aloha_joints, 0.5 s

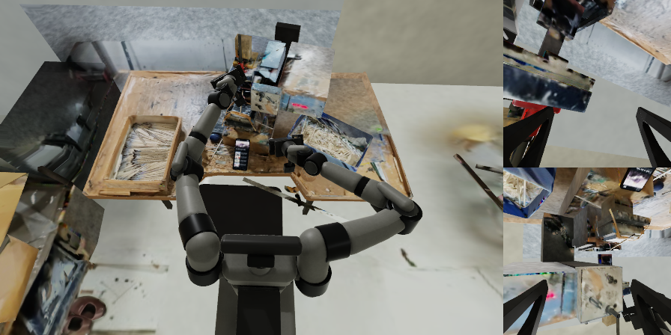R joints -71 65 -69 -127 -83 -13 -40, 504 -93 328, 84 19 -51, -22 98 1, 89. L joints -72 16 -37 -57 -83 -16 -47, 752 138 435, 88 16 -44, -33 88 -35, 90. Camera -154 13 1192, 52 2 -86, 2 -100 -1
[-1.263, 0.280, -0.648, -0.991, -1.446, -0.282, -0.826, 1.00, -1.238, 1.134, -1.208, -2.217, -1.455, -0.218, -0.691, 0.99]

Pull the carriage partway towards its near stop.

[-1.226, 0.393, -0.736, -1.144, -1.347, -0.269, -0.910, 1.00, -1.238, 1.134, -1.208, -2.217, -1.455, -0.218, -0.691, 0.99]
